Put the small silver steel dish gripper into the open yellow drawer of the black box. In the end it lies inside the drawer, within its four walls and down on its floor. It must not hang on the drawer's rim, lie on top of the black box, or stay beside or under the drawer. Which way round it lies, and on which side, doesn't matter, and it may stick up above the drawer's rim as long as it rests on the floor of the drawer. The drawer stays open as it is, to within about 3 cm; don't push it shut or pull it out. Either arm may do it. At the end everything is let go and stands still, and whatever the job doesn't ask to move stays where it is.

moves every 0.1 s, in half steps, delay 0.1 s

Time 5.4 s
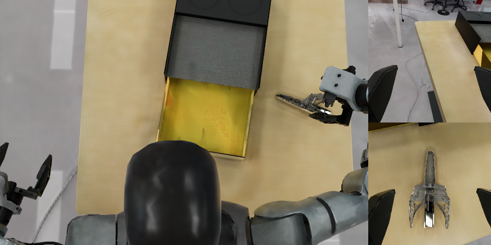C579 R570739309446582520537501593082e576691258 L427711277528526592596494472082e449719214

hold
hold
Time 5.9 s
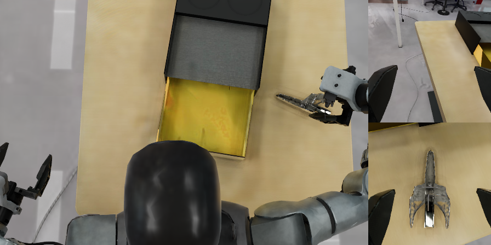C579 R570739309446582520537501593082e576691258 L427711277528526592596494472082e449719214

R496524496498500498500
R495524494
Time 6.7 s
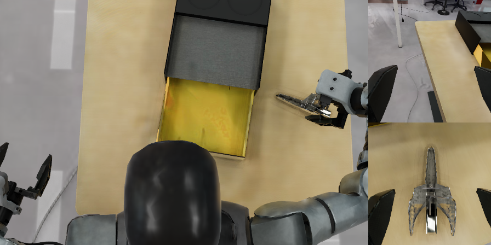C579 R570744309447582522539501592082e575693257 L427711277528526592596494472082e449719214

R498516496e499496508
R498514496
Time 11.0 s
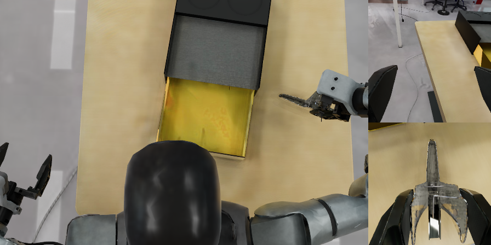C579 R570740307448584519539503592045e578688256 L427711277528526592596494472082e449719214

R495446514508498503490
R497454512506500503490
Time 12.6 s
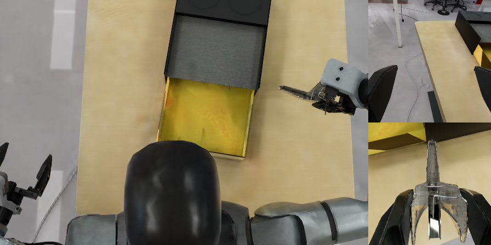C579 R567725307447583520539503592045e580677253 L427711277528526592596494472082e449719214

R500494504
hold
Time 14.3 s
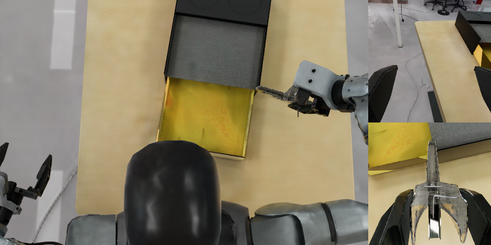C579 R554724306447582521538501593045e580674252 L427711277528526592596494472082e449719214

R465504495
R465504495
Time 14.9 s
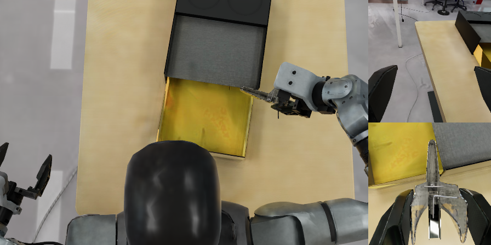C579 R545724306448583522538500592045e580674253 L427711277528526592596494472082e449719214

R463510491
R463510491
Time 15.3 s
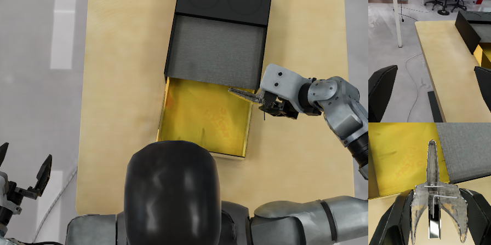C579 R539724305448582522538500592045e579675254 L427711277528526592596494472082e449719214

R465510491
R465510489
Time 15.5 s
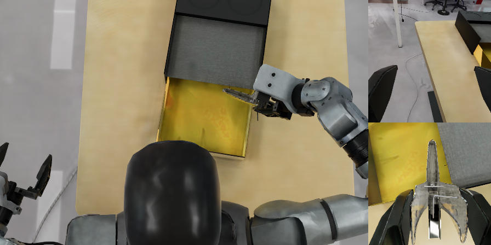C579 R536724305448582522538500592045e579676255 L427711277528526592596494472082e449719214

R465510491
R465510491
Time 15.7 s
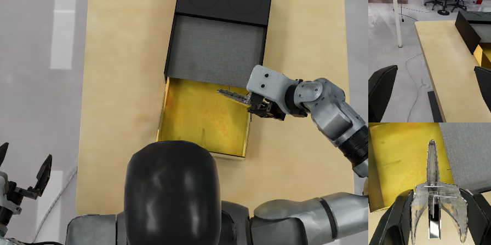C579 R534725305448582522538500592045e579677256 L427711277528526592596494472082e449719214

R465510491
R467510489
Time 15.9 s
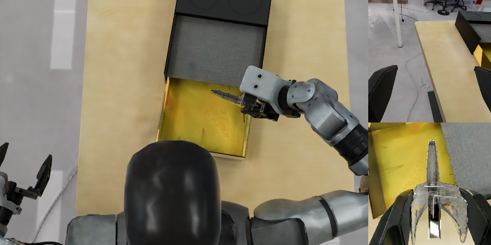C579 R530725304447582522538500592045e578679258 L427711277528526592596494472082e449719214

R467512489
R467516489e488532519
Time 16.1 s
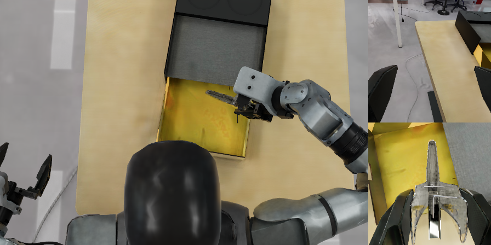C579 R527725304448582522538500592045e577680260 L427711277528526592596494472082e449719214

R465516489e486536519
R467514493
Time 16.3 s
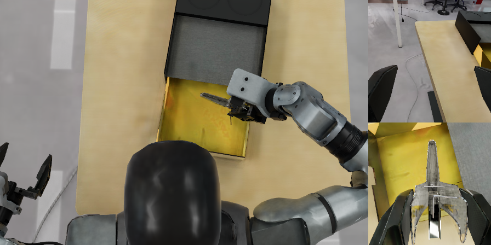C579 R524726303447582520538502592045e576682262 L427711277528526592596494472082e449719214

R470512501
R466512497
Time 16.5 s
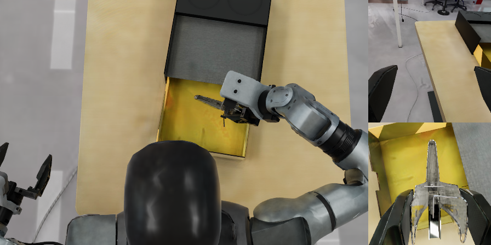C579 R522727302447583520538502592045e575685263 L427711277528526592596494472082e449719214

R469514493
R477524490
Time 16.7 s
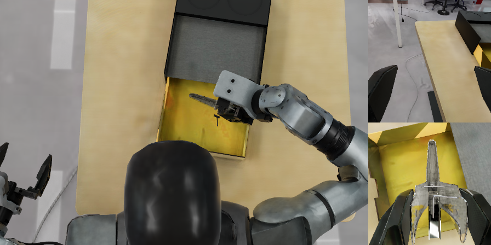C579 R519728303448582522539501592045e573687265 L427711277528526592596494472082e449719214

R481530494
R483536493
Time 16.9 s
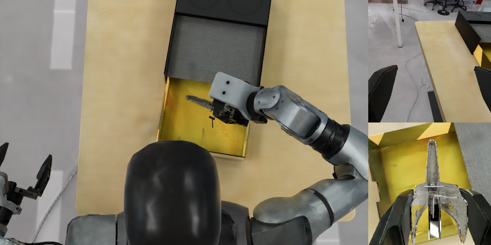C579 R517729302448583521539501592045e572689266 L427711277528526592596494472082e449719214

R486536497
R486536497
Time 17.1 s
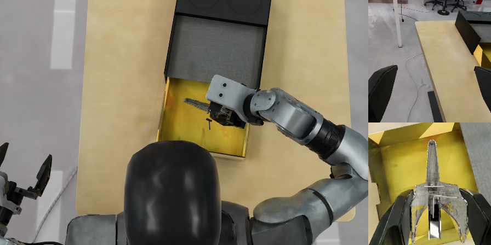C579 R516732302448583520539502592045e571690266 L427711277528526592596494472082e449719214

R486532497
R484528497
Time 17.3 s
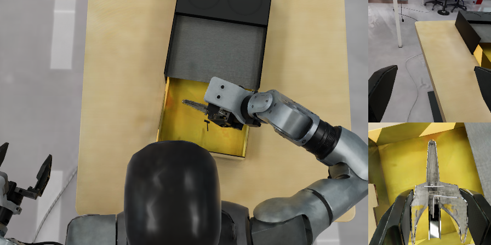C579 R515735302448583520539502592045e571692266 L427711277528526592596494472082e449719214

R488524497
R490522497
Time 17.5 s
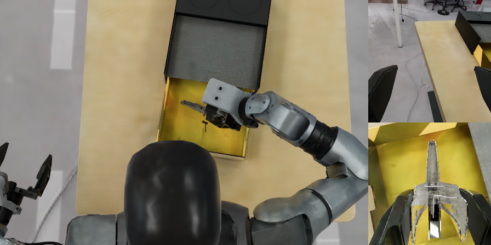C579 R515737302448583521539502592045e570693266 L427711277528526592596494472082e449719214

R494522497
R492522497
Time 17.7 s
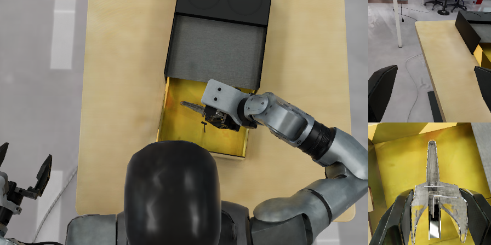C579 R515738302448583521539501592045e570694266 L427711277528526592596494472082e449719214

R492520497
R490518497
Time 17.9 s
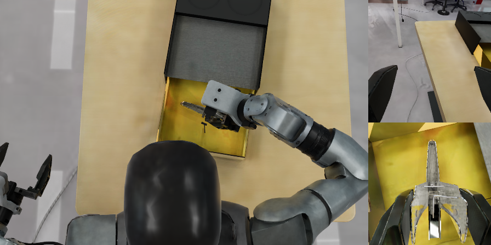C579 R515740302448583521539501592045e570694266 L427711277528526592596494472082e449719214

R491518495
R491516495
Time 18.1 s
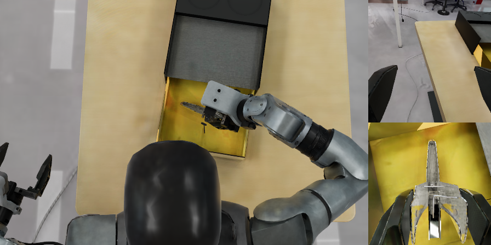C579 R515741302448583521539501592045e570695266 L427711277528526592596494472082e449719214

R491514495
R489512495
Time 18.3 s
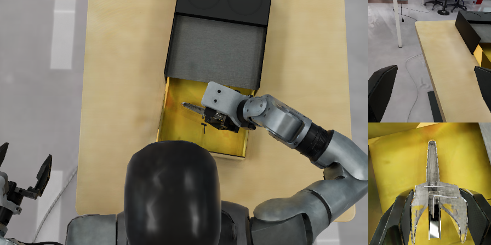C579 R515742302449583521539501592045e570695265 L427711277528526592596494472082e449719214

R489512495
R489512495
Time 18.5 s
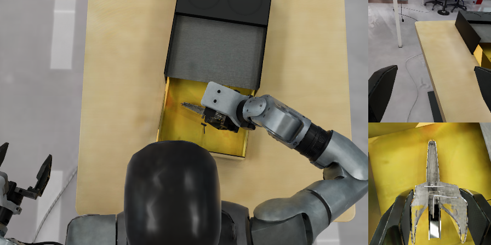C579 R515743302449583521539501592045e570696265 L427711277528526592596494472082e449719214

R491512493
R491512493
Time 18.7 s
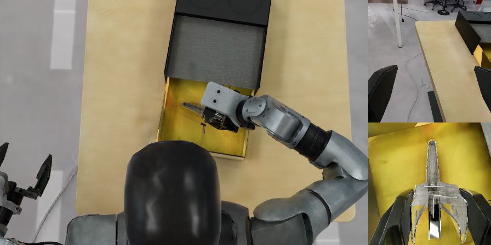C579 R515744302449583521540501592045e570696265 L427711277528526592596494472082e449719214

R489512493
R489512495
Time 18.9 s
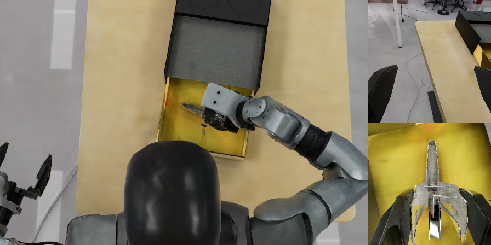C579 R515744302449583521540501592045e570696265 L427711277528526592596494472082e449719214

R489512493
R491514493
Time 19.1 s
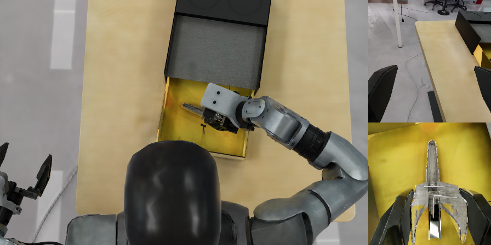C579 R515745302449583521540501592045e569697265 L427711277528526592596494472082e449719214

R489512493
R489510495
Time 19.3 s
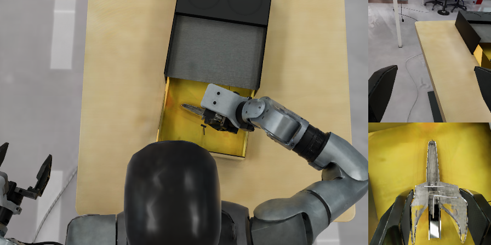C579 R515746302449583521540501592045e569697265 L427711277528526592596494472082e449719214

R489506495
R489504493
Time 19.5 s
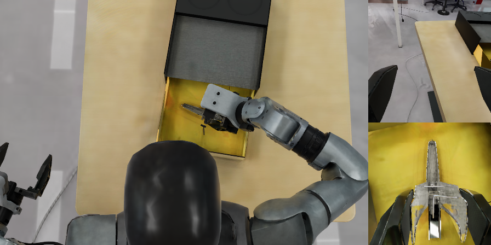C579 R515747302449583522540501592045e569697265 L427711277528526592596494472082e449719214

R489502493
R489502493
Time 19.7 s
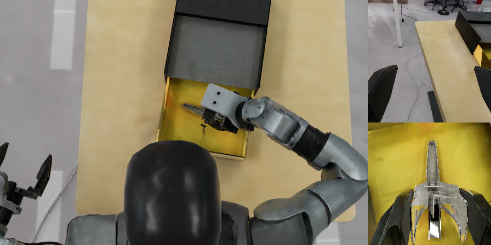C579 R515747303449583522540501592045e569697265 L427711277528526592596494472082e449719214

R489502491
R493502493
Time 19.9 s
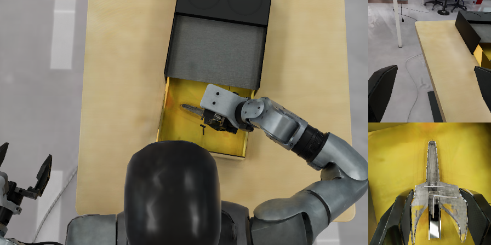C579 R514747302448583521539501592045e569697265 L427711277528526592596494472082e449719214

R494500497
R496500498
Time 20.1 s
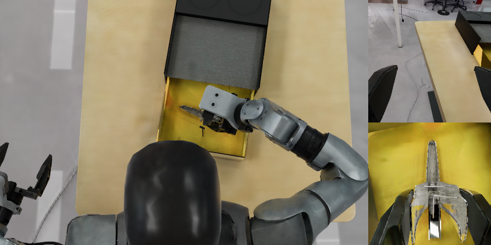C579 R514747302448583521538501592045e569698265 L427711277528526592596494472082e449719214

hold
hold
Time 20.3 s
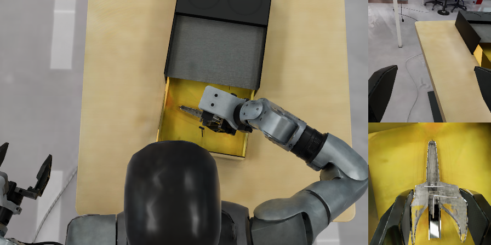C579 R513747301448583521538501592045e569698265 L427711277528526592596494472082e449719214

hold
R500500500500500500538
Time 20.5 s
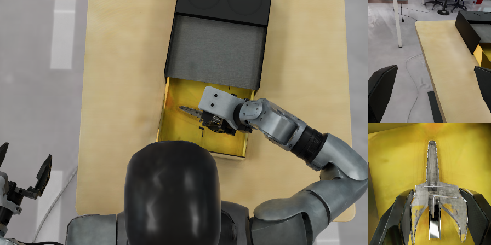C579 R513747301448583521538501592045e569698265 L427711277528526592596494472082e449719214

R500500500500500500538
R500500502500500500532
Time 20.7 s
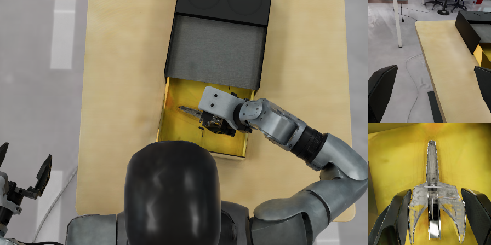C579 R513747301448583521538501593049e569698265 L427711277528526592596494472082e449719214

R502500502500500500512
hold
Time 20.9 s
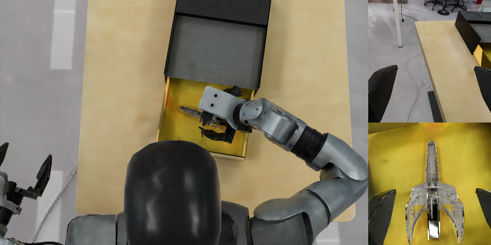C579 R513747301448583521538501593080e569698265 L427711277528526592596494472082e449719214

hold
hold
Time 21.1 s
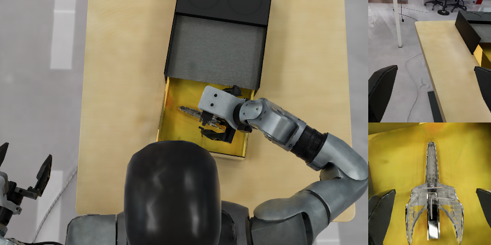C579 R513747302447583521538501593081e569698265 L427711277528526592596494472082e449719214

hold
R506490497
R510478495
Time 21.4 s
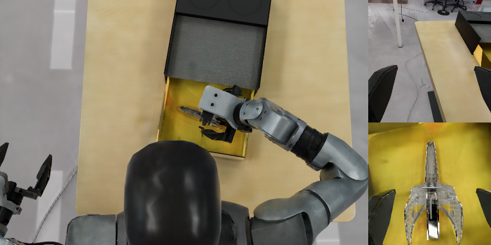C579 R513747302448583521538501593081e569698265 L427711277528526592596494472082e449719214

R510468495
R505474493
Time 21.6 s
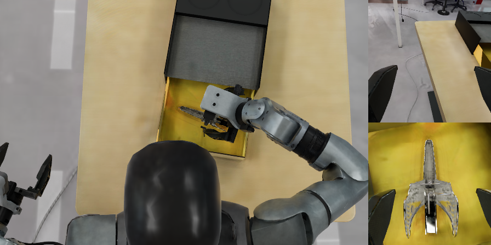C579 R515745302448583521538500593081e570696264 L427711277528526592596494472082e449719214

R505474493
R508470495
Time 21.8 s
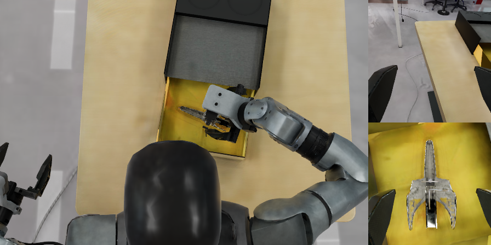C579 R515743301448583521538500593081e571695264 L427711277528526592596494472082e449719214

R512466495
R510464495
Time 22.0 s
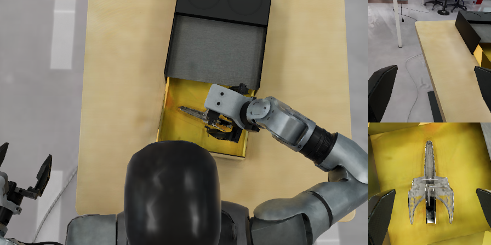C579 R516741301448583521538500593081e572694264 L427711277528526592596494472082e449719214

R507464493
R506474495
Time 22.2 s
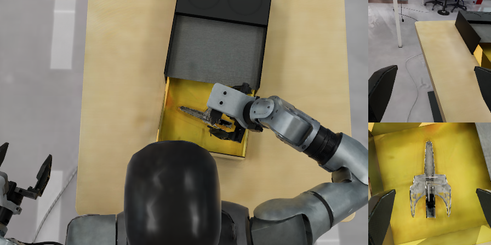C579 R517738300448583521538500592081e573692263 L427711277528526592596494472082e449719214

R506474495
R508472495
